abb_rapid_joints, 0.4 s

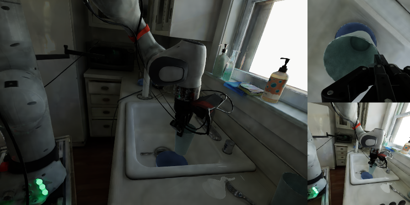R joints 9 -3 -23 -142 4 145 -127, 484 -111 127, 12 3 -99, -93 -35 -12, 3. Camera 121 -478 479, 47 78 -42, 88 -47 11
MoveAbsJ [8.9,-3.0,-22.8,-142.0,4.4,145.4,-126.8], vmax, fine, tool0;
g_MoveTo 3.1;

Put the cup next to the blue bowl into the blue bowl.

MoveAbsJ [11.5,11.2,-17.8,-141.5,16.1,157.6,-139.0], vmax, fine, tool0;
g_MoveTo 0.2;
